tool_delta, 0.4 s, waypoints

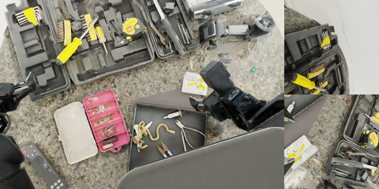R 166 785 160, -33 85 42, 76 -3 65, 60. L -348 761 212, 3 58 81, 100 -4 -1, 107. Camera 903, 0 98 19, 100 0 0

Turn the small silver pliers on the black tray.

R434409531508472491486
